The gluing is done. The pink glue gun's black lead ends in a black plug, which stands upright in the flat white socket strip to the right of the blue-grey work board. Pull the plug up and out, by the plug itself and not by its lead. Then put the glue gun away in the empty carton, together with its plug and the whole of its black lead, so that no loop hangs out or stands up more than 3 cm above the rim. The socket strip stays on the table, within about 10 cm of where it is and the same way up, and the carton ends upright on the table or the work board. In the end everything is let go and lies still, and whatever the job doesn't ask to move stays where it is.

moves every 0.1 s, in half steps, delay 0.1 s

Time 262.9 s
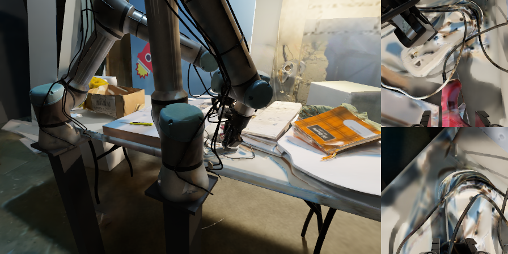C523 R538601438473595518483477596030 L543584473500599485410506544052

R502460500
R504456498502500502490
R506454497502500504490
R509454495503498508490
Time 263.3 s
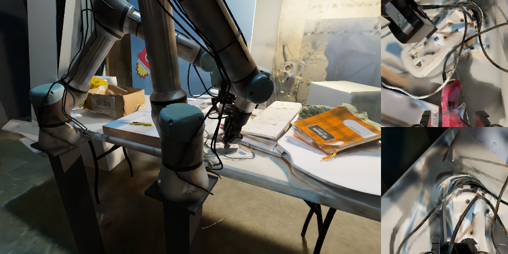C523 R538596438472594518483477596030 L543584473500599485410506544052

R511454493505498511490
R511454493507498513490
R513454491507498513490
R513454491507498513490
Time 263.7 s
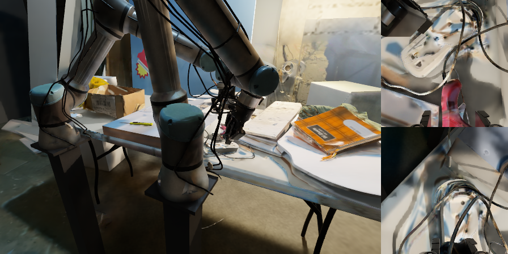C523 R539591437468593519483474595030 L543584473500599485410506544052

R513454491506496515490
R513454491506496515490
R513454491508496515490
R513454491508496515490
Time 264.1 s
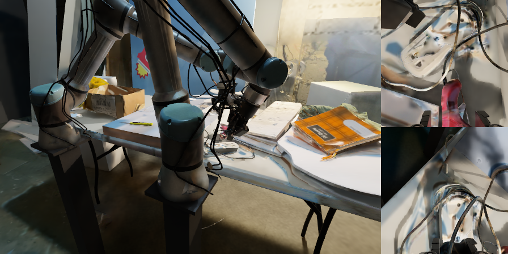C523 R540586436462590521484471594030 L543584473500599485410506544052

R513454489509498513490
R515454490507498513490
R515454490507498513490
R511464493505498511490
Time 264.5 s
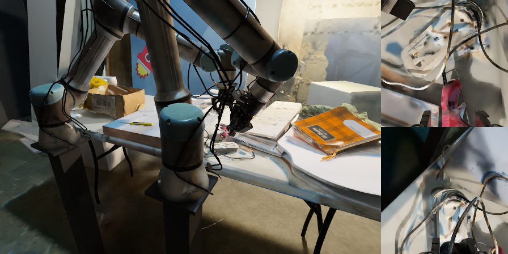C523 R542581435456587524484467593030 L543584473500599485410506544052

R509476495503498506490
R504486496
R504492498
R502494498
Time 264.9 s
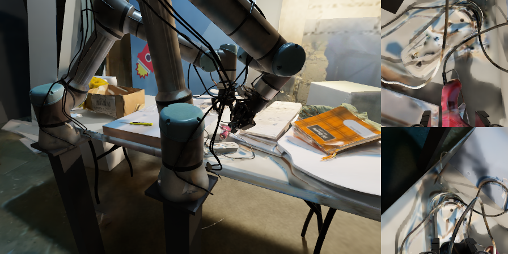C523 R542578434454585525485465592030 L543584473500599485410506544052

R502496500
hold
hold
hold
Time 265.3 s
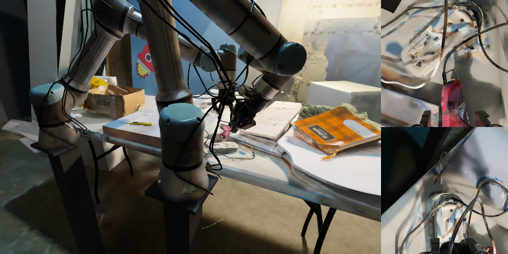C523 R543578434454585525485465592030 L543584473500599485410506544052

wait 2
R500494500 L498510498500506502500
R500486500 L499520494502514504500
R500480500 L497530492504520504500
R500476500 L495538489503524506500
R498474500 L493542487503526506500
R498472500 L493544487503528506500
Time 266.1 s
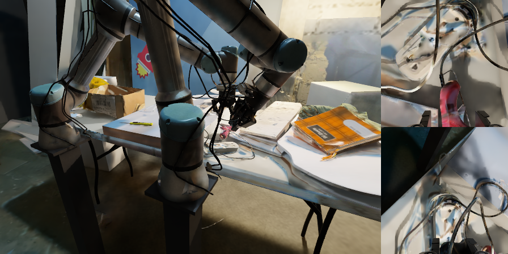C523 R543575434454585525485465592030 L542587472497599486414504551052

R498472500 L493544487503528506500
R500472500 L493546487505528507500
R500472500 L495546489504524504500
R500472500 L495546489504518504500
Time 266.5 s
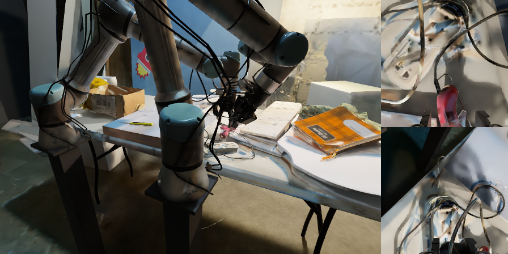C523 R543571434454585525485465592030 L542592471492599489421501561052

R500470500 L495546491502512502500
R500470500 L497546494502508502500
R498470500 L495548493
R498472500 L494548495
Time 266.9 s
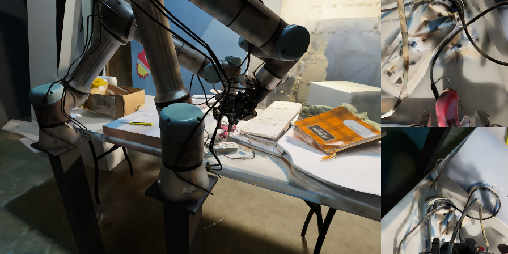C523 R543568434454585525485465592030 L541597470491599490423500564052

R498472500 L498542498
R500472500 L502536502
R500472500 L502526502500500500460
R500470500 L502520502500500500460
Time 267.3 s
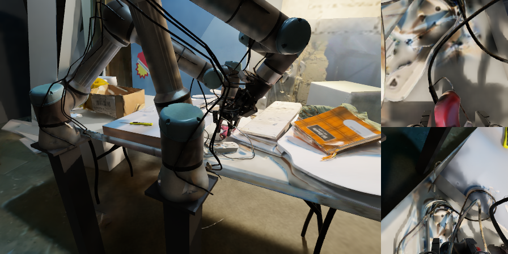C523 R543564434454585525485465592030 L541601470491599490424500565052

R500470500 L502512502500500500460
R500470500 L500510502
R500472500 L500508502500500500460
R500472500 L500508502500500500460
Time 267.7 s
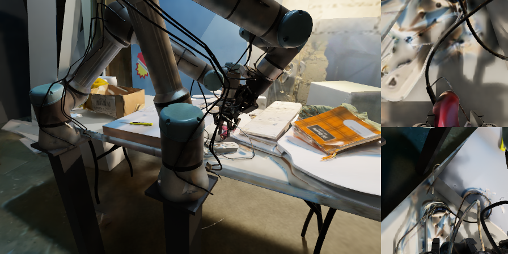C523 R543561434454585525485465592030 L542602470491599490424500565041

R498472500 L500508502500500500460
R498472500 L498508502
R498470500 L498496502
R500470500 L496484502
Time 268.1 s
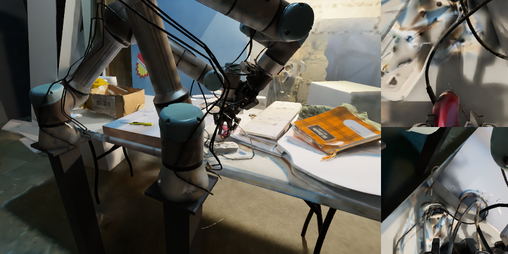C523 R542558434454585525485465592030 L542602470492599490424500565041

R500470500 L496472502
R500472500 L496462502
R500472500 L498452500
R500472500 L500450500
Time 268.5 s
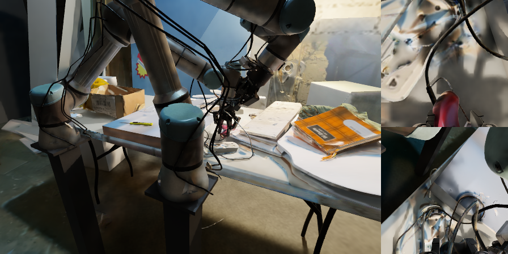C523 R542554434454585525485465592030 L541599470491599490424500565041

R500472500 L500448500
R500472500 L500448500
R498470500 L498448498
R498470500 L498448498
